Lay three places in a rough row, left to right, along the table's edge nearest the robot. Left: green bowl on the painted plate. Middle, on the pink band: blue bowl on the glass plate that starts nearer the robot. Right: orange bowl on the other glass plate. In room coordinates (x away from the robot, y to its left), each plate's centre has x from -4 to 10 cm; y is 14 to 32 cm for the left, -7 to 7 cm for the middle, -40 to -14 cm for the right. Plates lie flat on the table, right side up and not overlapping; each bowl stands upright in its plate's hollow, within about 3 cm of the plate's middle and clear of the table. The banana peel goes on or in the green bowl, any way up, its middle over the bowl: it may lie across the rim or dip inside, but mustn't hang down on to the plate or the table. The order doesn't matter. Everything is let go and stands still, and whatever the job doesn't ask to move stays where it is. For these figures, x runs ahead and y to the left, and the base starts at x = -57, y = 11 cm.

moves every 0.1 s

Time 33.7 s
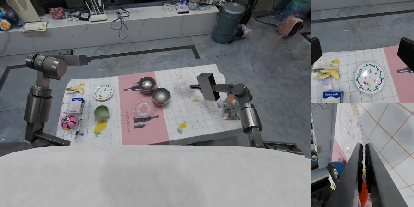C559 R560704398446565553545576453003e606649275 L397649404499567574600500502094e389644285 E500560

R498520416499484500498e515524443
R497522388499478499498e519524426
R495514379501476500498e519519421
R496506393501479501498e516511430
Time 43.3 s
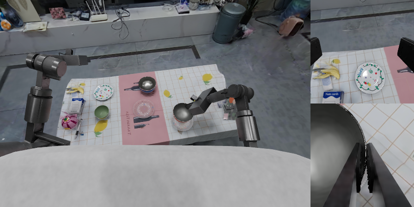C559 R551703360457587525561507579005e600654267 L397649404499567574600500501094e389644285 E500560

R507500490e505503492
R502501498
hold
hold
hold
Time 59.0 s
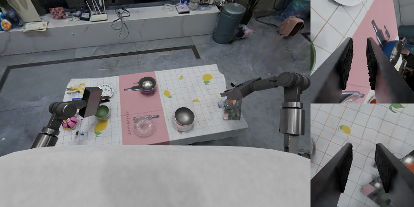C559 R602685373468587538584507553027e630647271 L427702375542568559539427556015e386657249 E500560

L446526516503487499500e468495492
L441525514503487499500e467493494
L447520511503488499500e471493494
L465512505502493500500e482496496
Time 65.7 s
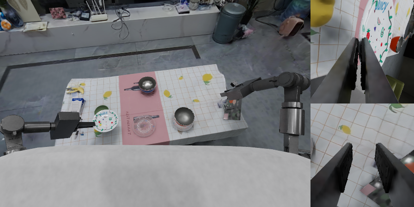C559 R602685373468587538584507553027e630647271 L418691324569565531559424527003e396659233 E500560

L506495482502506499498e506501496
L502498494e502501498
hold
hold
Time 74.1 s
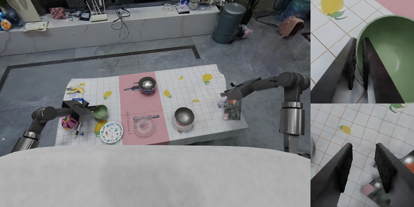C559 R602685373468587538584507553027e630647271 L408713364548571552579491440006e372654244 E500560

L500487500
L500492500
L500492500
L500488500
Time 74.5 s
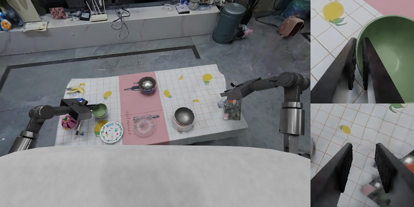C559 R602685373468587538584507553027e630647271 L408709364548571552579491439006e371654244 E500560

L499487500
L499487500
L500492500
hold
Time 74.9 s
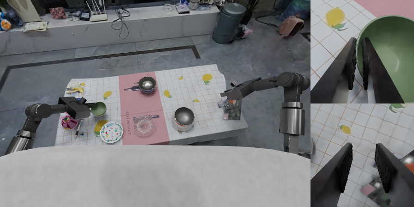C559 R602685373468587538584507553027e630647271 L408704364548571552579491439006e371654245 E500560

hold
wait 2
L505502494500503500494e501501499
L519507479499511501494e508503498
L534510462498520501495e517506497
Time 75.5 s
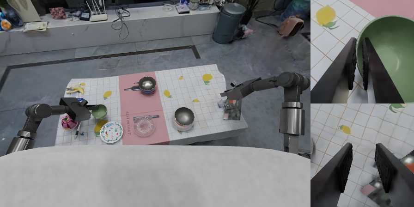C559 R602685373468587538584507553027e630647271 L413705358553572545571492430006e373655244 E500560

L543509451498526500495e522507497
L545505449500527498495e523507496
L537500456501523497495e520506496
L523498472501515498495e513503498
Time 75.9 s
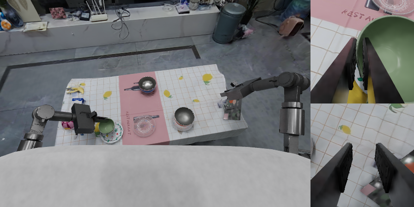C559 R602685373468587538584507553027e630647271 L429707338567571523541492409006e381657243 E500560

L509499490500506499495e505502500
L502500498
hold
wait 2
L500507500
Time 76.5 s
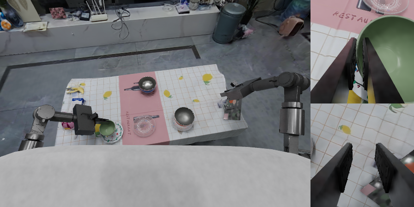C559 R602685373468587538584507553027e630647271 L431707336568571521538491408006e382657243 E500560

L500512500
L500514500
L501514500501499500495
L501509500
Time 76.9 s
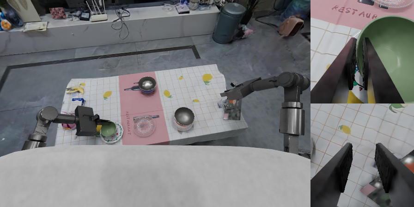C559 R602685373468587538584507553027e630647271 L431712337568570522538492408006e383657242 E500560

L500506499
L500506500
L500504500500500500523
L500501500500500500522
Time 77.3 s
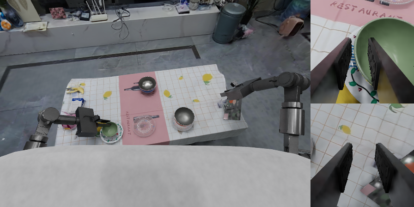C559 R602685373468587538584507553027e630647271 L431714337567570522538492408019e384658242 E500560

L500501500500500500509
hold
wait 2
L500494500
L500488500
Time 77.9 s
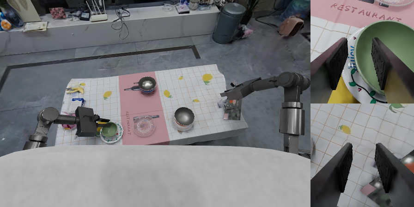C559 R602685373468587538584507553027e630647271 L431712337568570522539492408028e383658242 E500560

L500487500
L500487500
L500487500
L500489500
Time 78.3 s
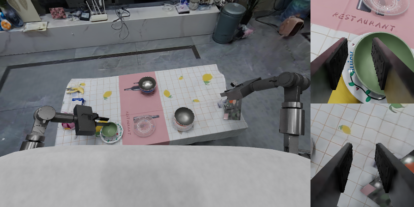C559 R602685373468587538584507553027e630647271 L432707336568570522539491408028e383657242 E500560

L500489500500500500508
L500488500500500500508
L499491501
L499497500
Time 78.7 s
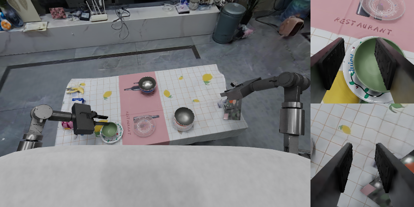C559 R602685373468587538584507553027e630647271 L431703336568570522538491408035e383657242 E500560

hold
hold
hold
L504502506499499500500e502500505
L517507521498496500500e508500516
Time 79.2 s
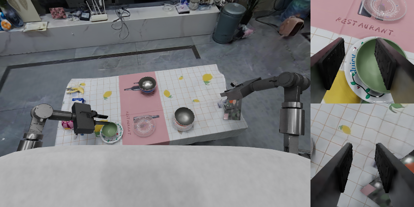C559 R602685373468587538584507553027e630647271 L433703339567571522540490409035e384657245 E500560

L533511539497493500500e515500530
L547512554497491501500e523497542
L558509565499490502500e528493551
L567503570501491503500e532488556
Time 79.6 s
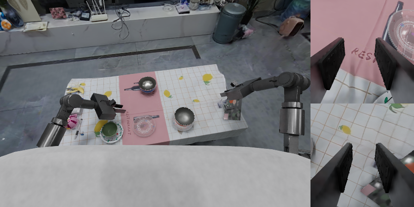C559 R602685373468587538584507553027e630647271 L451708359563572528552487415036e392656259 E500560

L572494570504493504500e534483558
L572484567508495505500e534479555
L567476559510496505500e531477549
L558473549511498503500e527477540
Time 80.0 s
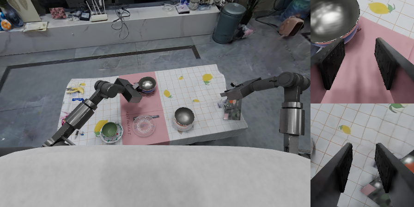C559 R602685373468587538584507553027e630647271 L484702389555573542561500420036e407646284 E500560

L545476536510500502500e521481530
L527484520506500502500e513488518
L510493507e505495507
L502499501
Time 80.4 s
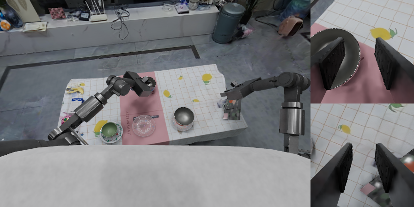C559 R602685373468587538584507553027e630647271 L494696397553570547561507421036e412642291 E500560

hold
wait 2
L498506501
L496512501
L496513501
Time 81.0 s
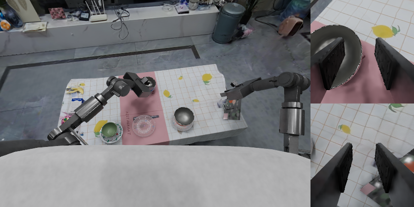C559 R602685373468587538584507553027e630647271 L493699397553570547561508421036e411642291 E500560

L496513501499500499500e491498505
L497512500e489497506
L499512502
L503513503
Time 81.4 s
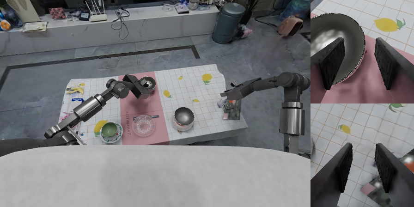C559 R602685373468587538584507553027e630647271 L492705398553571547561507421036e409641293 E500560

L504513503
L504512504
L504512504
L504512503e501494509
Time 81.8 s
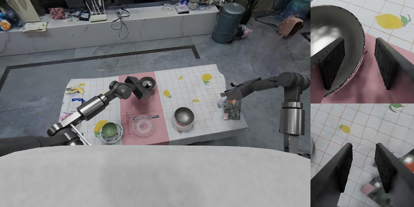C559 R602685373468587538584507553027e630647271 L493709399553571547561507421036e412639294 E500560

L504512503e500493510
L502507503
L501502501500500500464
L501501500500500500464
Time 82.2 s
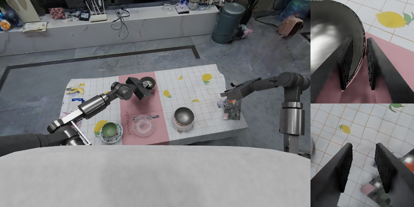C559 R602685373468587538584507553027e630647271 L494712400553570547561507421011e412637297 E500560

L500501500500500500485
L500500500500500500494
L500501500500500500494
L500501500500500500494
L500494500
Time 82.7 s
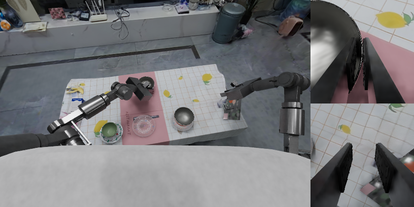C559 R602685373468587538584507553027e630647271 L495712400553571547561506421006e412637297 E500560

L500489500
L500487500
L500487500
L500492500e491498504
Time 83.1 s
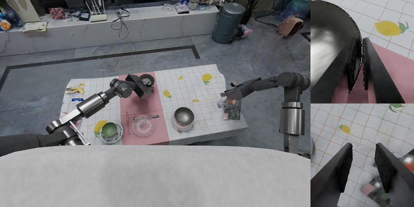C559 R602685373468587538584507553027e630647271 L495706400553570547561506421006e410637297 E500560

L500492500e490497505
L499489500
L500486501
L499487500
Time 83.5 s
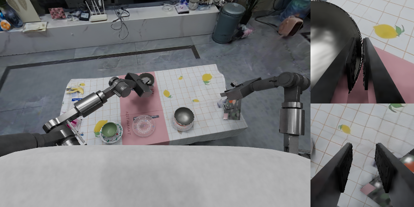C559 R602685373468587538584507553027e630647271 L495702400553571547561506421006e407637298 E500560

L499492500
L500497501
hold
hold
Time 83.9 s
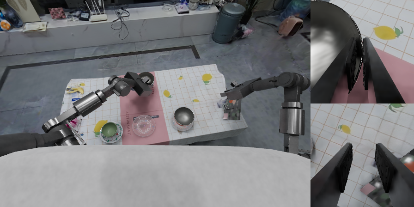C559 R602685373468587538584507553027e630647271 L495700400553571547561506421006e407637297 E500560

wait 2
L502502495e500503497
L507508482500502501494e502510488
L514514464500503502494e504519476
L518518449500503503494e505526464
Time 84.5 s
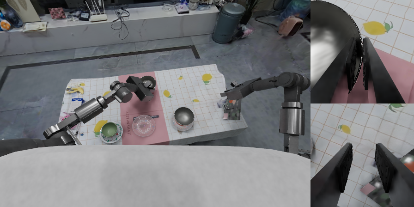C559 R602685373468587538584507553027e630647271 L497702393553571546559507420006e407641293 E500560

L519516438500502503494e507530453
L518512432e508531443
L514506429501499501494e509529436
L508498431501496501494e509526431
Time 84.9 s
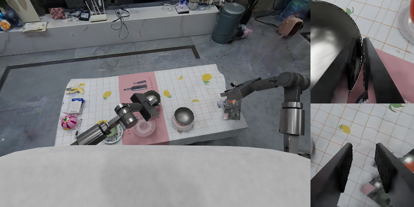C559 R602685373468587538584507553027e630647271 L505706365551572547558510419006e410654270 E500560

L500490436501492499494e509520429
L492485442500490498494e508514429
L484481451500489498494e508508434
L479481460499488498494e508504441
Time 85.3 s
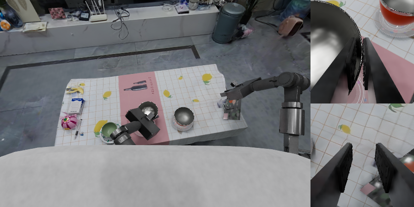C559 R602685373468587538584507553027e630647271 L500698339545570555571509431006e414660238 E500560

L478484468499488499494e507500451
L481488477499490499494e505499463
L488494486499495499494e502499479
L495498495e500500492
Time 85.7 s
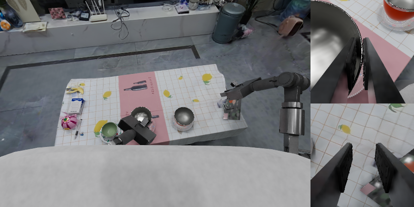C559 R602685373468587538584507553027e630647271 L494693330539571559579507439006e416660224 E500560

hold
hold
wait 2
L500507500
L500513500
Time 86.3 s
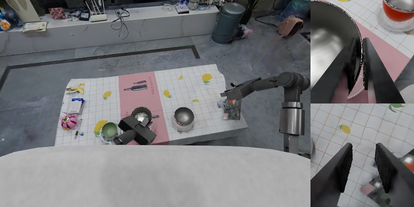C559 R602685373468587538584507553027e630647271 L494693330540570559579507439006e416660224 E500560

L500514500
L500514499
L500514500e490502504
L499511500e490502506
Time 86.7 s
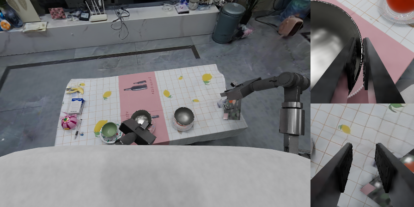C559 R602685373468587538584507553027e630647271 L494701329539571559579506439006e413660223 E500560

L499511500
L500513500
L500514500
L500514501
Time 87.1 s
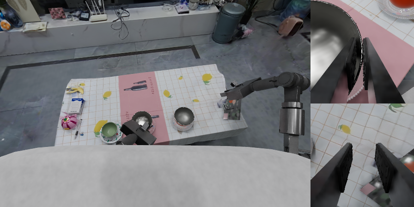C559 R602685373468587538584507553027e630647271 L494705330540570559579507439006e412660224 E500560

L500514500
L500510500
L500507500e495501504
L500506500e494501505
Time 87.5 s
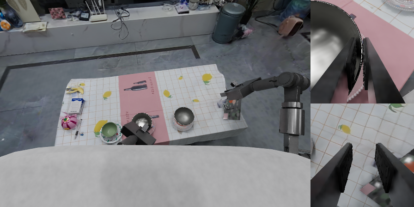C559 R602685373468587538584507553027e630647271 L494711329539571559579506440006e410660224 E500560

L499504501500500500522
L500501501500500500522
L500500500500500500509
hold
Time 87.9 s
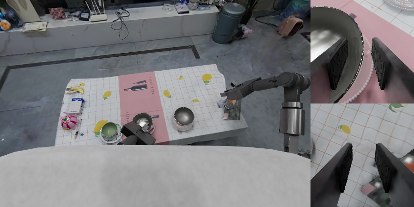C559 R602685373468587538584507553027e630647271 L494711330539570559579507439028e410660225 E500560

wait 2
L500495500
L500488500
L500487500
L500487500
